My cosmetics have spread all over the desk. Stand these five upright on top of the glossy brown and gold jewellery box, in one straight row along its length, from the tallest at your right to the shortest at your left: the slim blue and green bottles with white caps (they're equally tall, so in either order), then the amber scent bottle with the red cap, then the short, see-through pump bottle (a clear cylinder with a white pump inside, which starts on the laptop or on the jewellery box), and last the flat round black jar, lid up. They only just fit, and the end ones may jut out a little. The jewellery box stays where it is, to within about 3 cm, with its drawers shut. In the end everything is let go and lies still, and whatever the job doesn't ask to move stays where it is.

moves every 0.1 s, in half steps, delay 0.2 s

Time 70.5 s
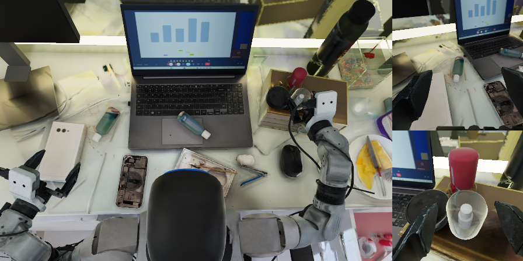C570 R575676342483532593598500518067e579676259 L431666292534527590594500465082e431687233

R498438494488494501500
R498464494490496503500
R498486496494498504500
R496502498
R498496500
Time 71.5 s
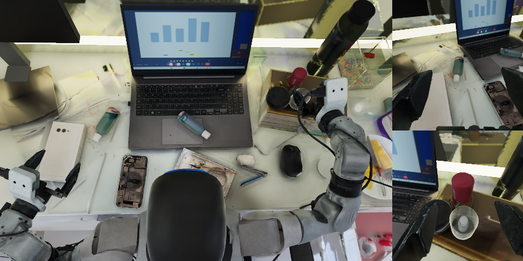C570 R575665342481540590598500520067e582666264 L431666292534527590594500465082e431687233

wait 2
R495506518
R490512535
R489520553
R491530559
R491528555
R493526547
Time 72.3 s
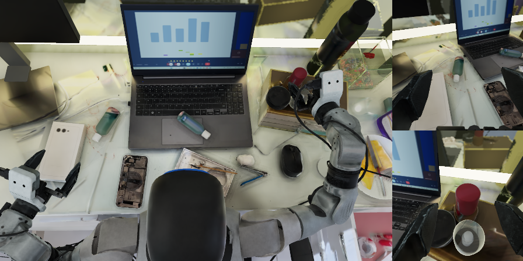C570 R572665349479538590597501522067e580666268 L431666292534527590594500465082e431687233

R498520526496502496482
R501514512498500496482
R500508504498500498490
R498502502
R498502502
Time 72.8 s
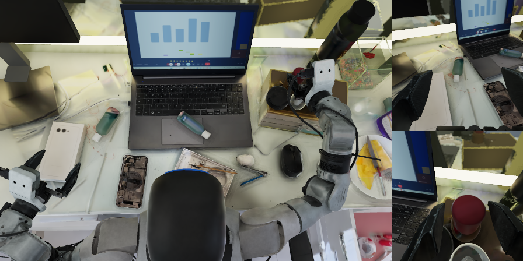C570 R571669355481540590598501521050e578665273 L431666292534527590594500465082e431687233

hold
R496502502502498498473
R498500502502500498473
R498498500502500500485
R500500500500500500488
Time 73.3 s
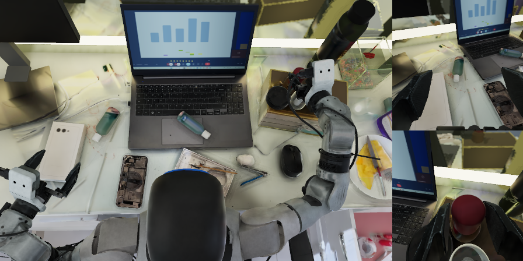C570 R571669355481540589598500521035e578665274 L431666292534527590594500465082e431687233

R500500500500500500488
R500500500500500500488
R514482505
R527466508
R558470501500498500490
R582486489
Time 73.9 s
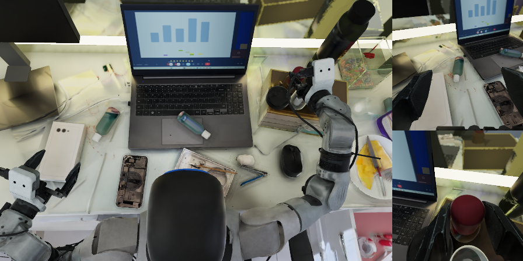C570 R572667356480540589598500521035e578664274 L431666292534527590594500465082e431687233

R589500477500498498490
R582502469500494498490
R551506453500494498490
R525512440500494498490
R489502443504492502490
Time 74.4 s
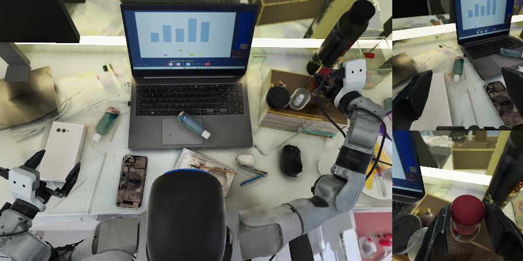C570 R588665352478541589597500524035e580658271 L431666292534527590594500465082e431687233

R471484456508490504490
R477482475506494504490
R487482491506498502490
R496484500
R498492500
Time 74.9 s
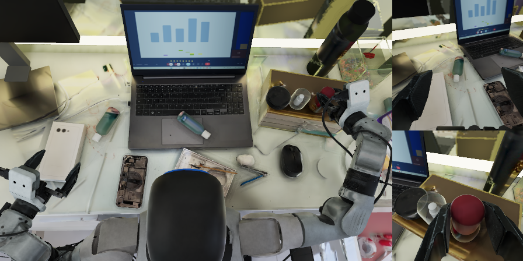C570 R587668341474541588596500528035e583660261 L431666292534527590594500465082e431687233

R500496500
hold
hold
hold
R498504498
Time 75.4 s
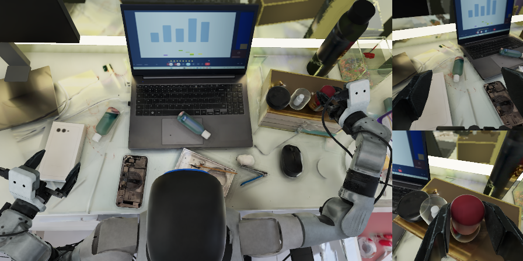C570 R587667341474540588596500528035e583660260 L431666292534527590594500465082e431687233

R496508498
R492510498
R492510498
R496512500
R498506500500500500526
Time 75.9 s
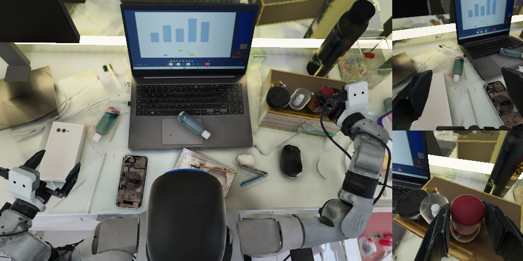C570 R586669341475540588596500527035e583661260 L431666292534527590594500465082e431687233

R498506500500500500526
R500506500498500500518
R500506500
R500506500
R500506500
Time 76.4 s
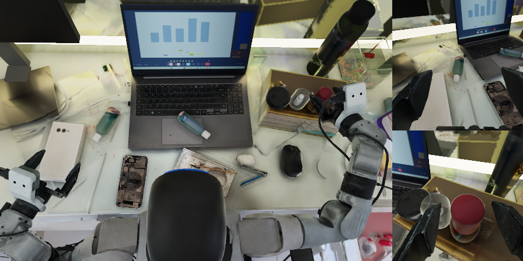C570 R586669341475539589596500527060e583662259 L431666292534527590594500465082e431687233

R500504500
hold
hold
hold
hold
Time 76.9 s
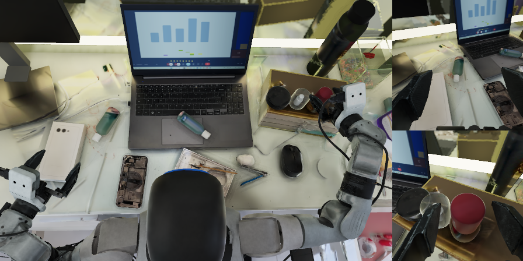C570 R586670341475540588596500528060e583662258 L431666292534527590594500465082e431687233

R507484480504496496500
R512468461510490493500
R501446444523478479500
R485426443536468466500
R452438463543458449500
R429456484545456441500
R416476497544454435500
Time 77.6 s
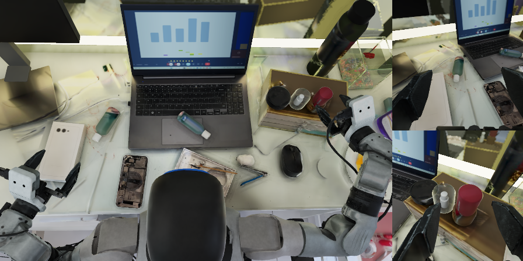C570 R584662330466532589589480541060e584663251 L431666292534527590594500465082e431687233

R414490501542454433500
R412502501540452434500
R412504501538452434500
R414512499536450436500
R416518499536450436500
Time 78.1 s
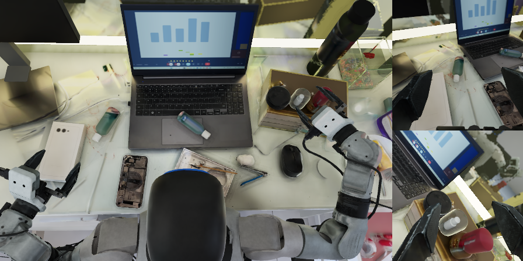C570 R567659330450524584554434551060e583667251 L431666292534527590594500465082e431687233

R420524497534450436500
R422530497532450436500
R424534496530448438500
R426538494530448438500
R431544492528448438500
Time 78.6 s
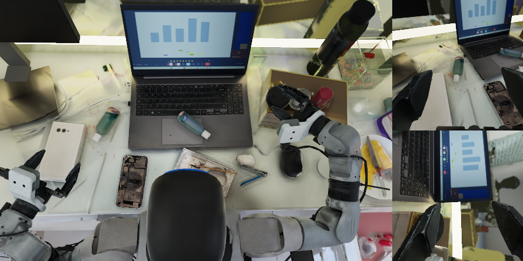C570 R547662330433531567490406534060e582667260 L431666292534527590594500465082e431687233

R433548492526446438500
R435552492524444438500
R437558490522446439500
R443562487520446437500
R445560489520444437500
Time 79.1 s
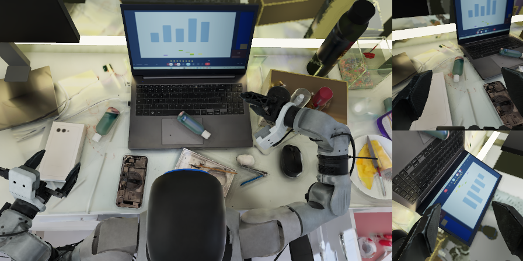C570 R534669329427548549445416500060e579665272 L431666292534527590594500465082e431687233

R447562489518444437500
R451564489518444437500
R453564487518444437500
R451562489520444435500
R451560489520446437500
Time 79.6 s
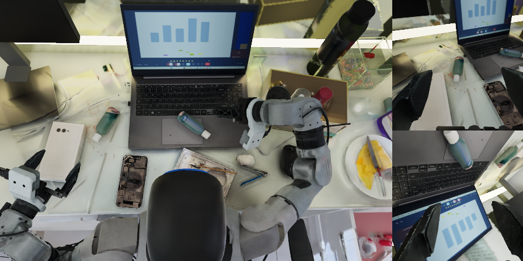C570 R520680327440575529423457453060e568661288 L431666292534527590594500465082e431687233

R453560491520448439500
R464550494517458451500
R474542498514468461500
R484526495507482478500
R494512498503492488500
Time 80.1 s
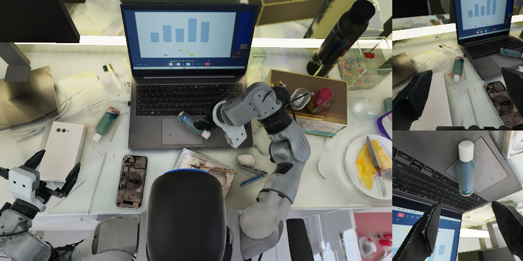C570 R511691326464590524436495424060e557657296 L431666292534527590594500465082e431687233

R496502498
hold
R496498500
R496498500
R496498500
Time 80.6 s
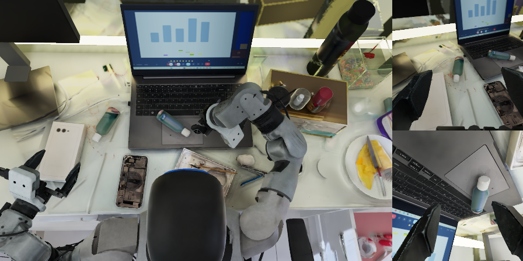C570 R511692326468592524438499422060e555656297 L431666292534527590594500465082e431687233

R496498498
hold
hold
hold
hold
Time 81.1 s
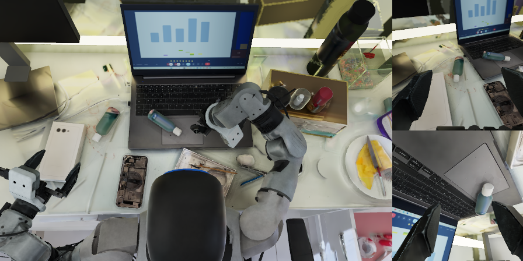C570 R510692326468592524438499422060e554655298 L431666292534527590594500465082e431687233

R476504501500498502500
R454506503500496500500
R424512508500494500500
R413518513500496498500
R417532515500496498500e431496514
R435542522e444494505
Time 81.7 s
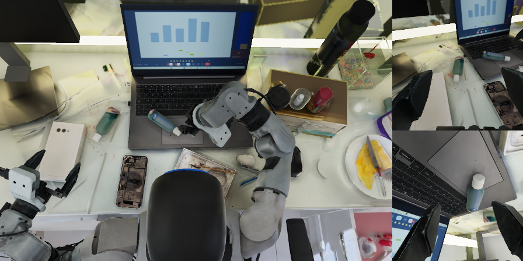C570 R499693325465591522442498418060e548656300 L431666292534527590594500465082e431687233

R461552522
R475556517502502498500
R489550517
R495548514
R501530510502502498485
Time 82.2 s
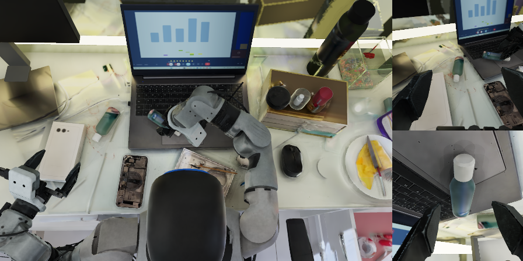C570 R486703327465592520444497417060e536657301 L431666292534527590594500465082e431687233

R502516506502502498485e504498500
R504506504502500500491e504494500
R502504500
hold
hold
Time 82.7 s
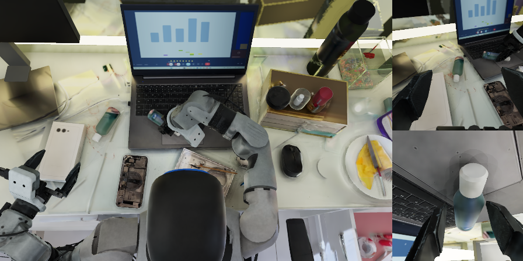C570 R486707329466592522443499418046e536658301 L431666292534527590594500465082e431687233

hold
R502502500500500500473
R502502500500500500473
R502500502500500500485
R502500502500502498488
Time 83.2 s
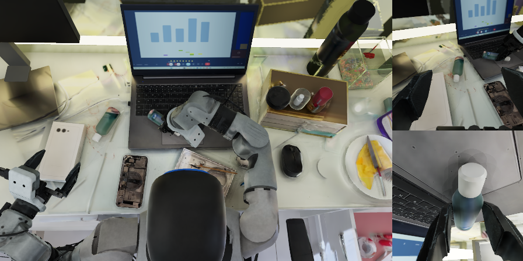C570 R486707329466591522444499417031e536658301 L431666292534527590594500465082e431687233

R500500502500502500488
R502500502500500500488
hold
hold
hold
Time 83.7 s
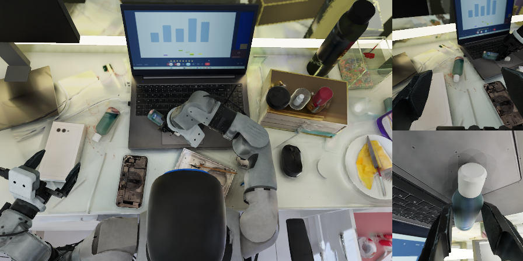C570 R486707329465591522444498417031e536658301 L431666292534527590594500465082e431687233

hold
R510474497500502500490
R522448493
R539420486491518515490
R549406481484532531490
R553420479475546546490e603488476
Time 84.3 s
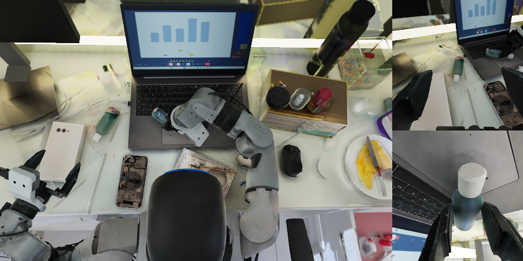C570 R491701329467591523440498420031e542657300 L431666292534527590594500465082e431687233

R543436475471552552490e602500464
R535452478471556554490
R531456480471558556490
R531450488473560556490
R532448492475560556490
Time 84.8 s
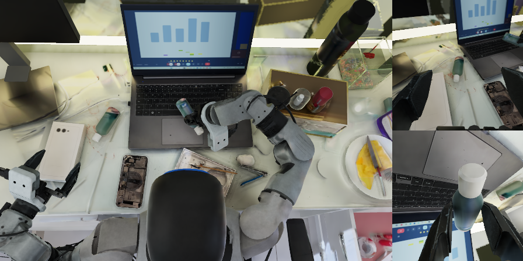C570 R504690326451584525419467451031e561656294 L431666292534527590594500465082e431687233

R534448494475560556490
R536450496475560556490
R538448498477560555490
R540448498477562555490
R544448499477562557490e534486422
